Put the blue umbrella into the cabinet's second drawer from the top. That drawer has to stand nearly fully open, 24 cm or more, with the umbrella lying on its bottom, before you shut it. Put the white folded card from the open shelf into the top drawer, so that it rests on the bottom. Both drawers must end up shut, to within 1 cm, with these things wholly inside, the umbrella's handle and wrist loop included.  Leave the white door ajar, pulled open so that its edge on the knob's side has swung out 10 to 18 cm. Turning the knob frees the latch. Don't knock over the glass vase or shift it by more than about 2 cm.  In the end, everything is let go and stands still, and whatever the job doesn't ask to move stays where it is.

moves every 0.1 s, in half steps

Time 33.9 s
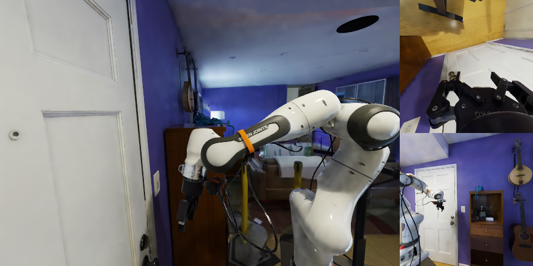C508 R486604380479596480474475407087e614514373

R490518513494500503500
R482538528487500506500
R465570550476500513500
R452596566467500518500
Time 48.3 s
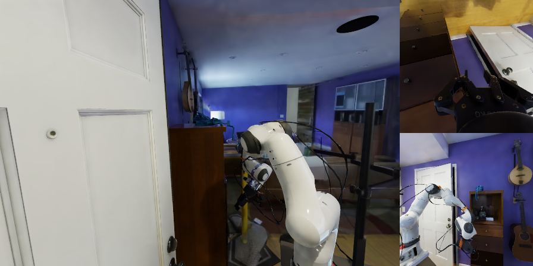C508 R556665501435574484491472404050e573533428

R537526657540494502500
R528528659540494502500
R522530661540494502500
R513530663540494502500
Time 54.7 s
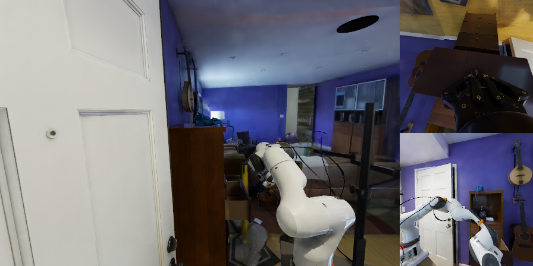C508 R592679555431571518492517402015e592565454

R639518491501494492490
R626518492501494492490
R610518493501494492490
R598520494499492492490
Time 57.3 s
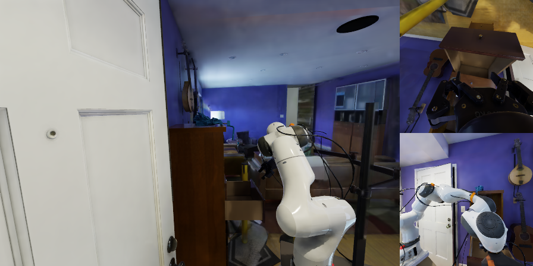C508 R612630552438576522491522403087e597540439

R451324434501508496500
R451326434501508494500
R451328434501508494500
R449328434503508494500
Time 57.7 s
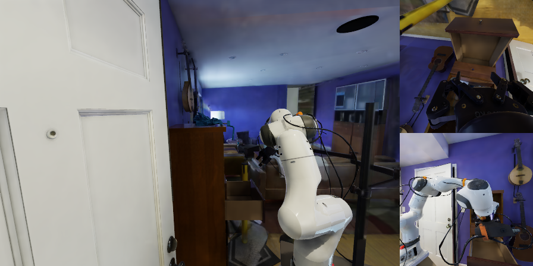C508 R605602548442577526488523404087e595526424

R449330434503508494500
R449332434503508496500
R448336436503508496500
R450338438503508494500
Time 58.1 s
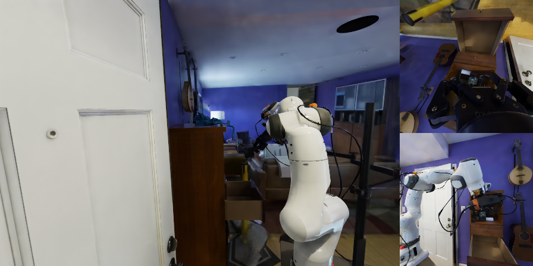C508 R597575543445578530485526405087e597518409

R452340441501508494500
R451338445501508494500
R452336451501506492500
R452338451501506492500
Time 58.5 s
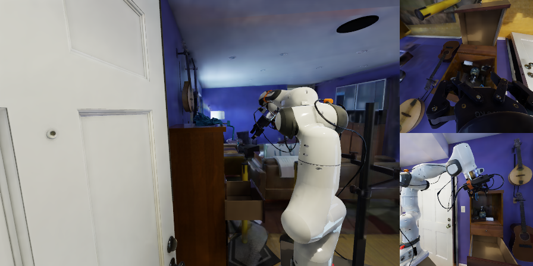C508 R589549537448578535481529406087e600514398

R450340453499506490500
R450342455499506490500
R435350461497506490500
R424358469497506490500
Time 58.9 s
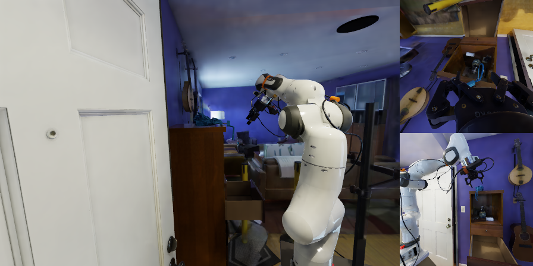C508 R579523531450578539478532408087e600514395

R408384481497506490500
R398406494498506488500
R388438506496506487500
R383460516496506485500
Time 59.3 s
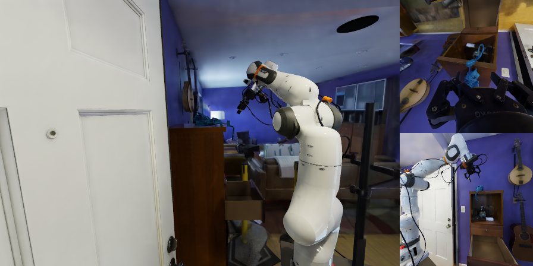C508 R561506529451578540477533408087e595515399

R380480523496506487500
R377492527498504488500
R379502527498504488500
R379506527497504490500
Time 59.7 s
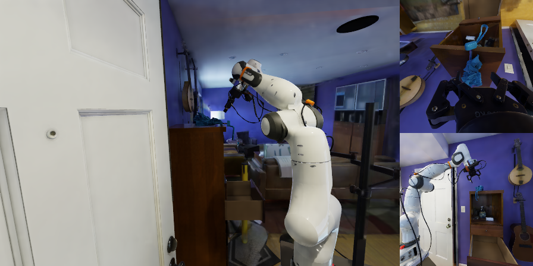C508 R540504532453579539478532408087e587518407

R421504519497504490500
R462502513499504492500
R495498507499504494500
R512496500
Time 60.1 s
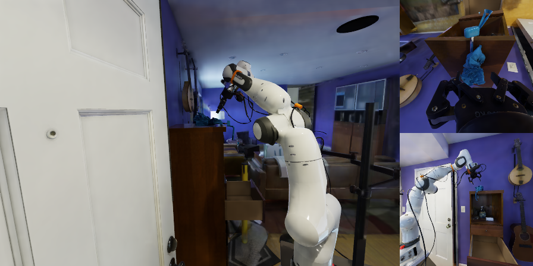C508 R530505534455580540477533408087e582521413

R517494496
R517498494
R512500498
R506502501
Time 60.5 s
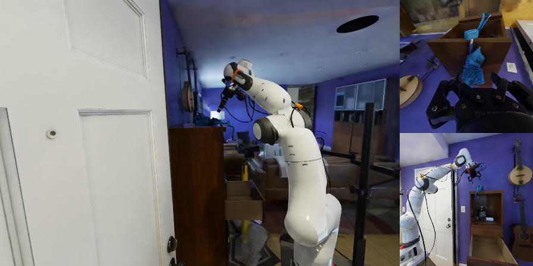C508 R532504534456581539477532408087e583521414

R502504502
R500504502
hold
hold
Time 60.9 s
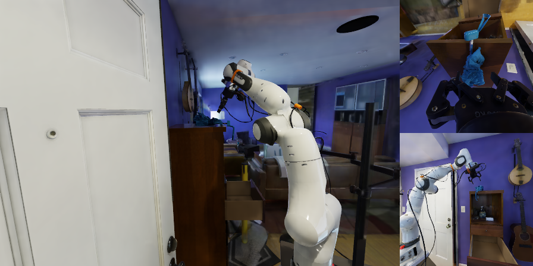C508 R532505534457581539477532408087e582521414

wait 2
R487522508499502504500
R473546516497504506500
R460572527495504509500
R451590530494504511500
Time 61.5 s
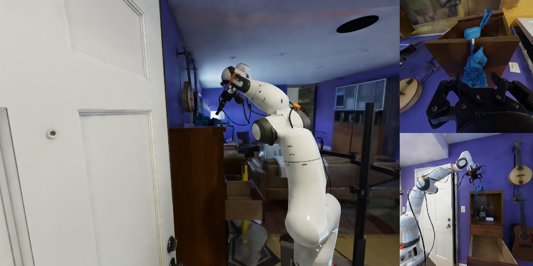C508 R529510538456581539474530408087e581521414

R454584524495504509500
R460572515497502508500
R463558507499500506500
R465550505
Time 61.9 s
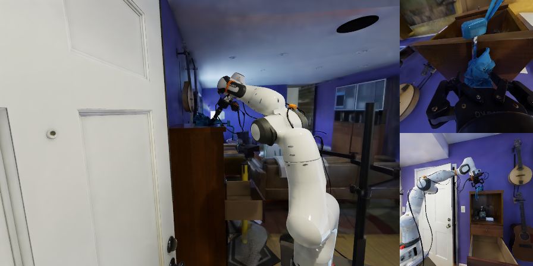C508 R524521543455580538472528408087e580521413

R476536499
R485522492
R491510489500498502460
R494504487502498502460
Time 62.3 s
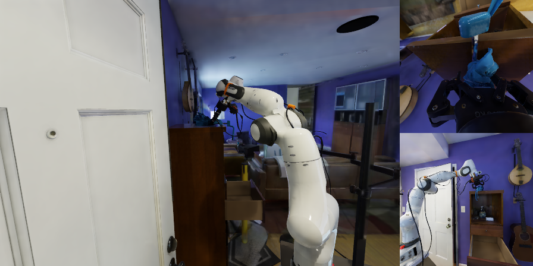C508 R522524544454580538471527408078e579521413

R494502487502498502460
R494504487502498502460
R496506487500498502460
R495510489498498500460
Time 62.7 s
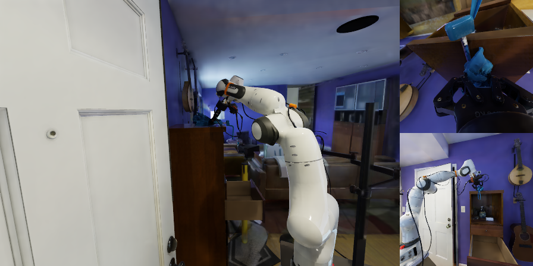C508 R521524543453579539471528408054e580520411

R497510492498498500460
R499508496498498498460
R500508498498498498460
R500508500
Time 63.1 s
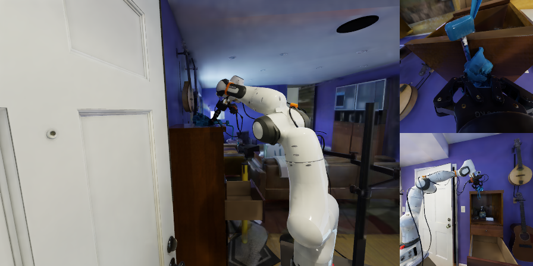C508 R521524542453579539472528408054e581520410

R500508500
R500506500
R500506500
R500506500
R510478497
R521452495
R551430493500502500490
R577412501
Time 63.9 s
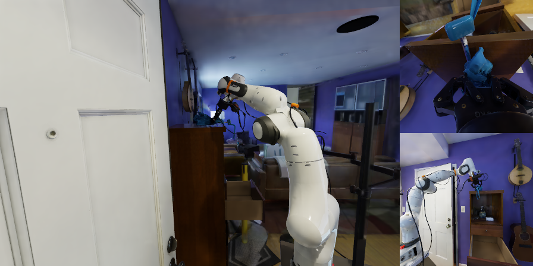C508 R525521539454581536473526407054e582520411

R610420507504506503490
R630434508503506505490
R640450508503506506490
R643460504503506508490
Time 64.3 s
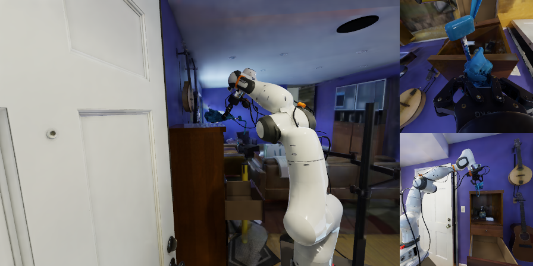C508 R546516540457583536470525408054e586520412

R642462498503506508490
R640462493505506511490
R640468493505506511490
R640474493503506510490
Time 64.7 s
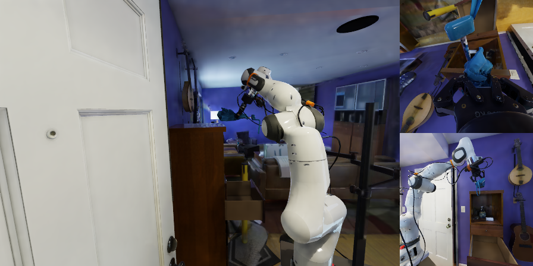C508 R569516539459583537466524409054e592519411

R633500505501510510490
R623524515500516512490
R590558533498520512490
R564582545496526512490
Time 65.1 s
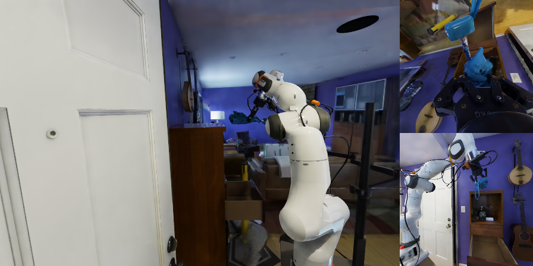C508 R588524541461585536459519411054e595518410

R539598556496528512490
R526608560497532510490
R518612559495536509490
R512614556495538507490
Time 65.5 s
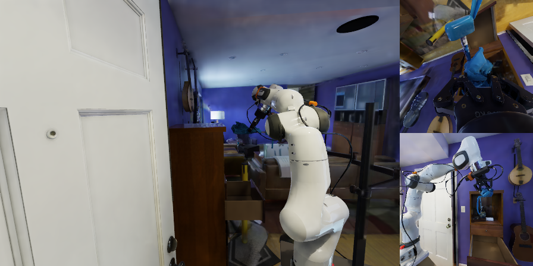C508 R592545548463586536447512416054e595519411

R507614551495538507490
R505614549495540505490
R500616542495540505490
R495616538495540505490
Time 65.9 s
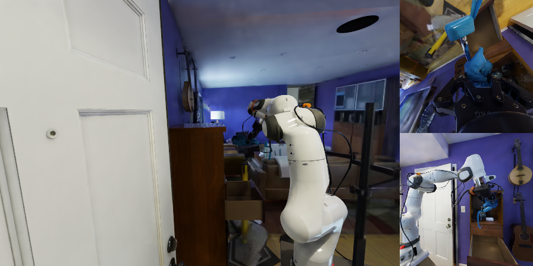C508 R592568554467588535434506425054e592519412

R487616533495538505490
R482614528495538505490
R477614523497538506490
R473612520497538506490
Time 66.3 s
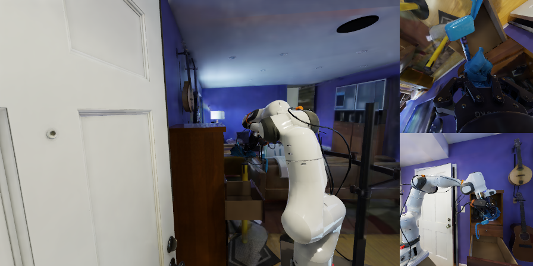C508 R588591555472590534424501435053e589521415

R469612518497538506490
R469612520497540506490
R469612522497540508490
R468612524499540508490
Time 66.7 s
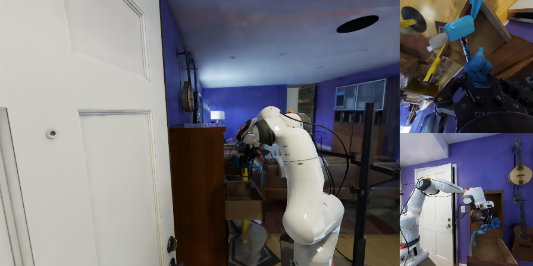C508 R581613554477592531415497447053e584524419

R468614528499540508490
R470616530499540508490
R481572532501532506490
R495528534505524505490
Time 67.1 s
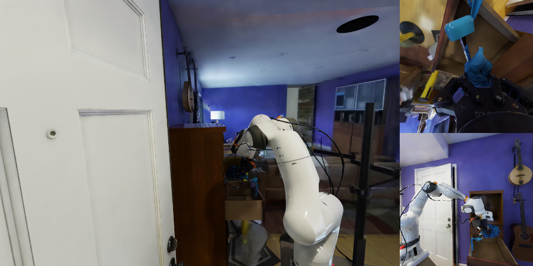C508 R576633552481594529409494458053e578528424

R505488535509518505490
R507464535511514508490
R507458535511512508490
R507458533511512508490
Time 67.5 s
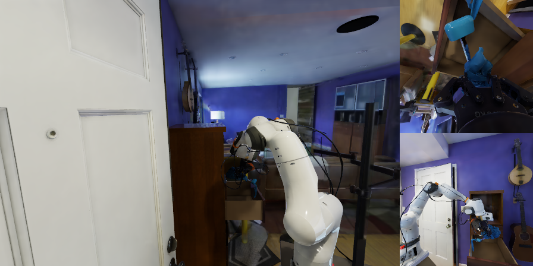C508 R576634554481593531408494461053e577529425

R508464527509510507490
R508476517505506505490
R505490507
hold
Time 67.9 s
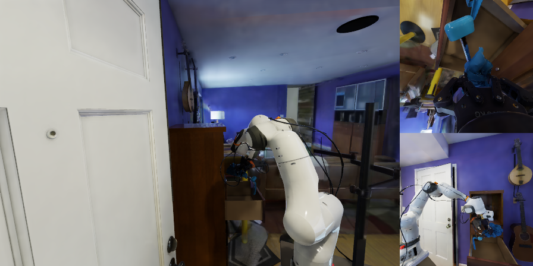C508 R577630557480592535407493464053e578529425

R498506500
R498506500
R498506500
R498506500
R498506500
R498506500
R498506500
R498504500
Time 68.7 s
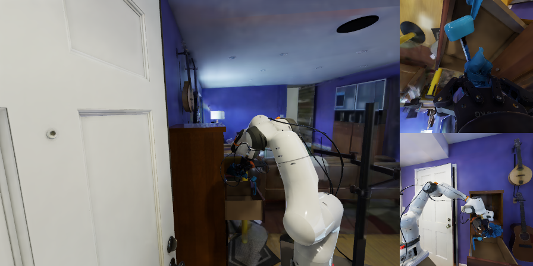C508 R577630557480592534407493464053e578529425

hold
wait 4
R500524502494496497490
R497550504488492496490
R497580506484490496490
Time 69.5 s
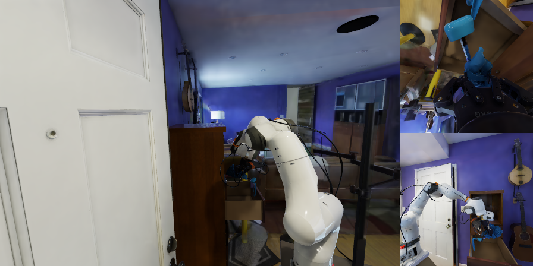C508 R576634556480593532407493463053e577531427

R501598508484488496490
R505608511488490496490
R507612511492492497490
R505608511496494499490
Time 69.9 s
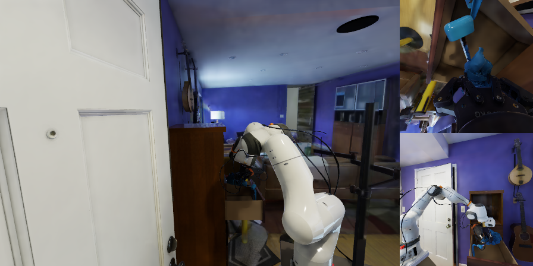C508 R576650556481595525408492461053e575537434

R506606515
R504602515
R504602515
R489588519508488501490
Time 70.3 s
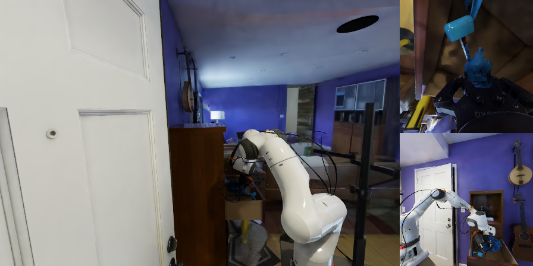C508 R575666556481595524409491460053e574545440

R477572523512482502490
R458552526516472502490
R445538529520468503490
R440530528522464503490
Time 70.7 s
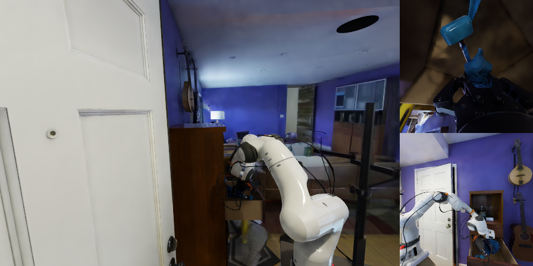C508 R568674558476593528414493449053e574550444

R438530528522462503490
R450536523520464503490
R465544521520466503490
R479552517518468503490
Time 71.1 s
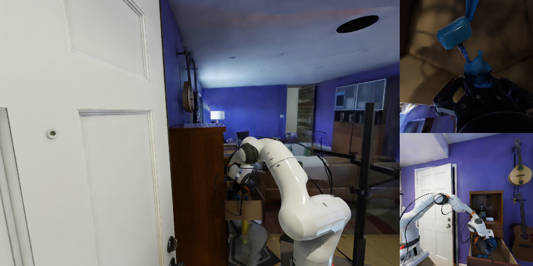C508 R559679560469590531425497434053e576554446

R490554517518468503490
R494552517518468503490
R494550517520470503490
R496534518516478502490
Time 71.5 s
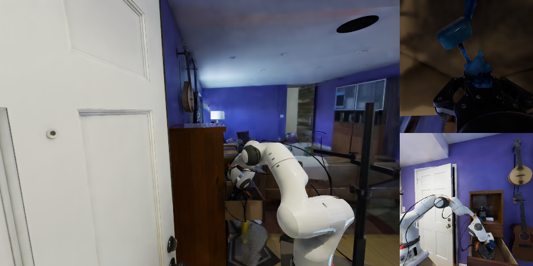C508 R557687560463587533435501424053e580559450

R496518516510486499490
R498506514508492499490
R496502512506496499490
R499502508
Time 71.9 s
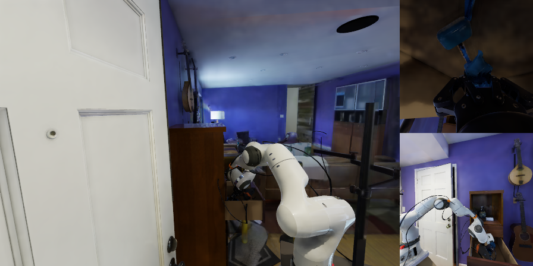C508 R557689561462586534438503422053e581561451

R501502508
R501502506
R503502505
R504502503
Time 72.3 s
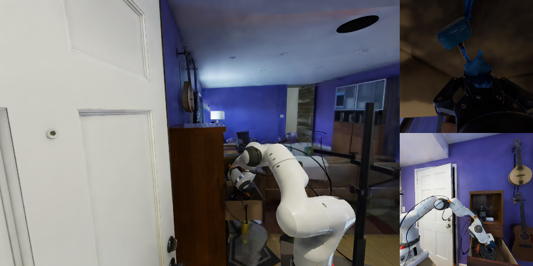C508 R557689562461585534439504421053e582561452

hold
hold
hold
hold
R500504500500500500526
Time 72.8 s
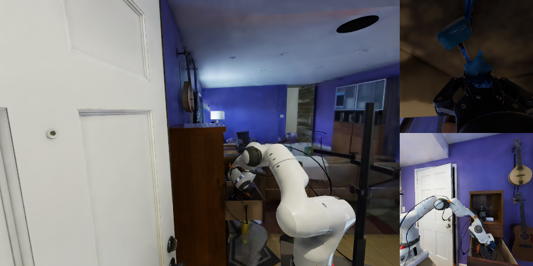C508 R557689562461585535439504421053e582561452

R500506500500500500526
R500506500500500500526
R498506498498500500518
R497504495498498500509
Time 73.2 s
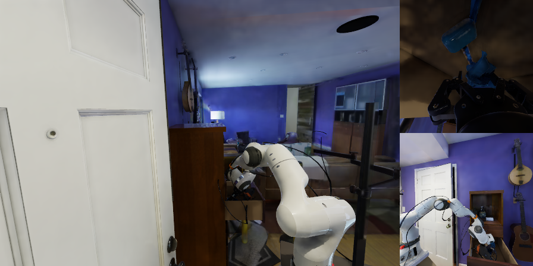C508 R557689563462585535438505422079e582562452

R495502495
R503474490
R512446486
R523414481
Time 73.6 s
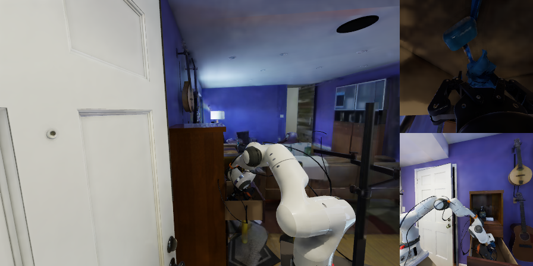C508 R558687564462585536438506422079e582560451

R534388472498496500500
R550364459496492501500
R560352446496486501500
R569348439495484503500
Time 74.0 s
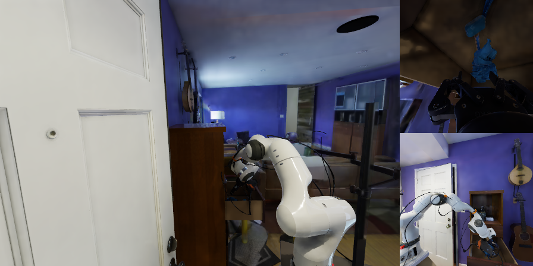C508 R564669565460583538440508420079e585550446

R574348434495480503500
R554394435494484501500
R531440440492488499500
R510482445492492499500
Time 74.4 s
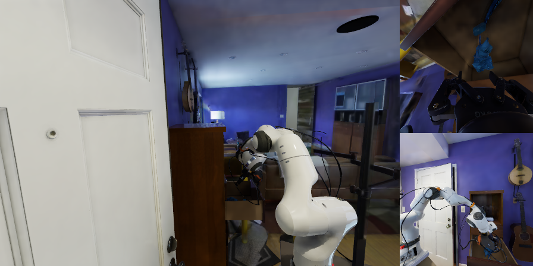C508 R572652563457582537444508418079e590539439

R499504451490494497500
R498510457490494497500
R497504463492496497500
R500496472494498499500
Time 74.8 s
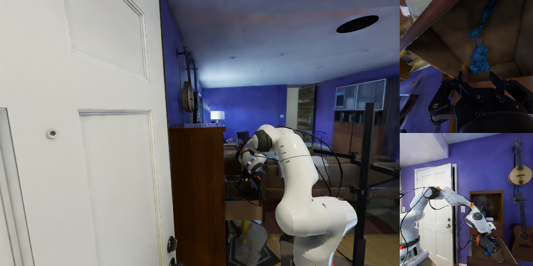C508 R572654559457583534446507416079e590538438

R503490480
R504490488
R503492494
hold
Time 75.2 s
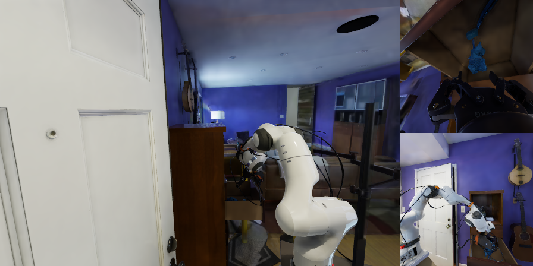C508 R572652556456584533446506416079e590537436

R500502502
R499506504
R499506506
R501504506
R501504506
R501504506
R501504506
R499504506
R499504506
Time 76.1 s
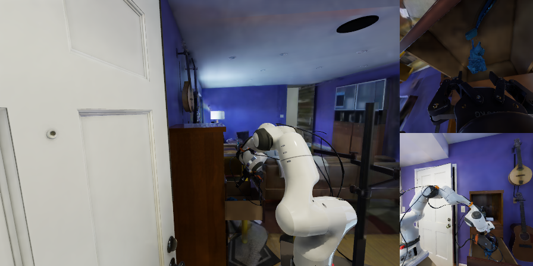C508 R572652556456584533446505416079e590536436

R499504506
R499502506
R499500508
R499500506
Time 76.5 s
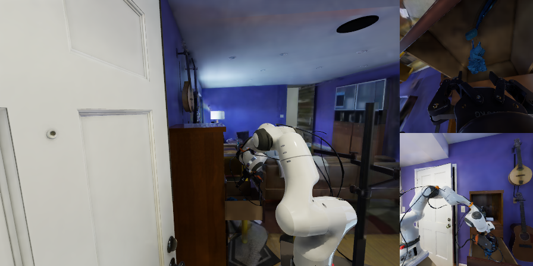C508 R572653556457584533446505416079e590537437

R499498506
R500500502
hold
hold
hold
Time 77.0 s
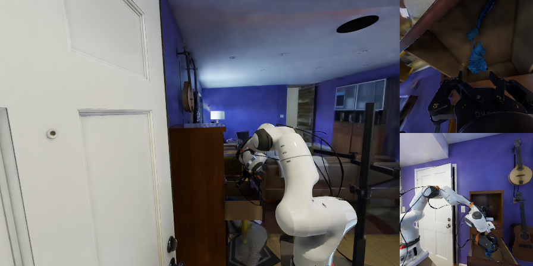C508 R572653557457584533446505416079e590537437

R533498499504490503472
R563494495506480503472
R608490491509468507475
R641486490513460510486
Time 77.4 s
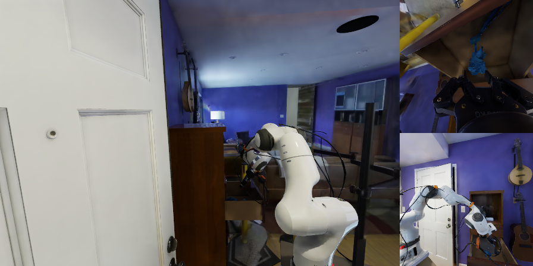C508 R581652556453583531454507412053e595537437

R657484488514454512500
R659486488516450512500
R651494491516450512500
R644504494518450513500
